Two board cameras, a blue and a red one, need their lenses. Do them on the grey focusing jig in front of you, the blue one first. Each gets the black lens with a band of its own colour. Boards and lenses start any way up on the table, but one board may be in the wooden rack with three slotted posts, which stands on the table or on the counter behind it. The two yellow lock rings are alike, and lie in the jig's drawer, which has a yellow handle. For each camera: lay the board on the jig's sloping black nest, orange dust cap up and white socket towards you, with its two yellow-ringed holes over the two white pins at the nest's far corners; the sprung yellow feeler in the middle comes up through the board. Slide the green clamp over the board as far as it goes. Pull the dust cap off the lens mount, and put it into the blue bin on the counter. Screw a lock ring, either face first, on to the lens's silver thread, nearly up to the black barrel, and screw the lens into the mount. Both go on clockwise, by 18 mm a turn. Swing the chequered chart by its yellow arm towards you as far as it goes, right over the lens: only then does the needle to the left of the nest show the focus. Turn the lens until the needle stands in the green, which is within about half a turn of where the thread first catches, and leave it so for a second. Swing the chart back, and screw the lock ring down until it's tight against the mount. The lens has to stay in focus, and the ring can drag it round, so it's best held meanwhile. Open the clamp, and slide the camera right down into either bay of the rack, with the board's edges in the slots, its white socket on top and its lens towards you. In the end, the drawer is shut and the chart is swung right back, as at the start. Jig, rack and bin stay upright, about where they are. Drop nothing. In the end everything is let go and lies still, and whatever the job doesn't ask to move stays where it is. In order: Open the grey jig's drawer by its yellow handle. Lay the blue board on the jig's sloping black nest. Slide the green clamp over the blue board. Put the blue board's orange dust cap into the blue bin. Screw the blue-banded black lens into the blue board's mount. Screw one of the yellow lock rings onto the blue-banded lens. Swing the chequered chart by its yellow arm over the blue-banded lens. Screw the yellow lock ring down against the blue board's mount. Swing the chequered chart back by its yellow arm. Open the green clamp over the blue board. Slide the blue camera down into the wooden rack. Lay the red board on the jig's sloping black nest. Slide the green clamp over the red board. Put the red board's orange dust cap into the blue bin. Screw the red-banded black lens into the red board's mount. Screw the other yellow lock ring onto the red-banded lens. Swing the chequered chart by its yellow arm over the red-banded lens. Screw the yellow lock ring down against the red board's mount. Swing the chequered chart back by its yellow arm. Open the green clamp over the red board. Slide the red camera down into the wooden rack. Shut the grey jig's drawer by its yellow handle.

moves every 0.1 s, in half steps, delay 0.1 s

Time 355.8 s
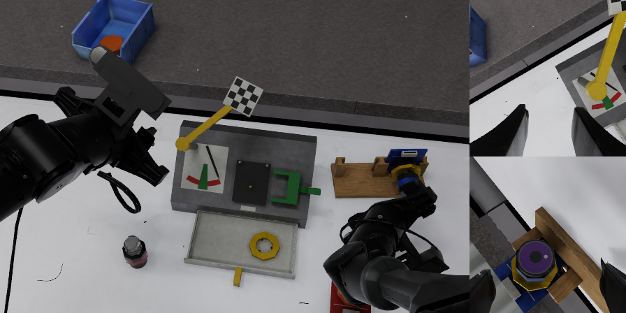C555 R566671354549544575438578494078 L468627355522563574579533448033

R427440459487456515500
R419448469488452514500
R412458476490448514500
R407472483490444512500
R403484484487442508500
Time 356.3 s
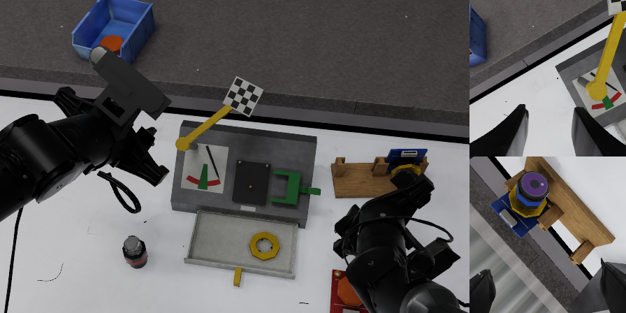C555 R552657349522551583435571473078 L468627355522563574579533448033

R403494482485444507500
R408502477483444505500
R415508471478446504500
R421512468476448502500
R430516462474452501500
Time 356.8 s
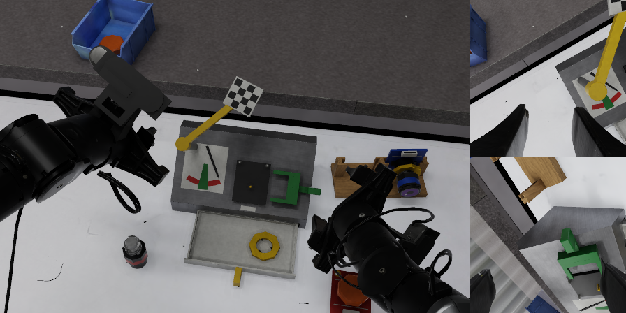C555 R534654345489558581449566445078 L468627355522563574579533448033

R437516457471452497500
R450522448468456494500
R460524440466458492500
R478528435463462489500
R489528431461466485500
